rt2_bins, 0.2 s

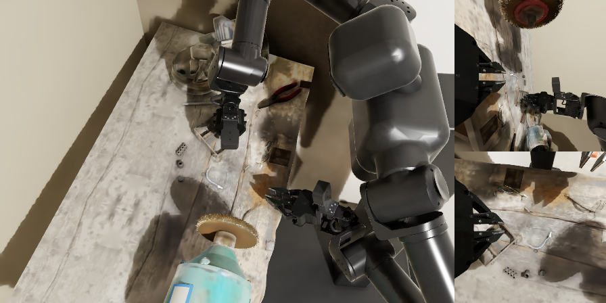R 368 -109 65, 1 0 -100, 100 6 1, 13. L 236 81 78, 89 -41 -21, -42 -91 -1, 16. Camera 309 636 1149, 5 -54 -84, -100 -8 0

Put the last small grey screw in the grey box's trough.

0 116 138 127 128 128 100 223 128 128 128 128 128 128 216
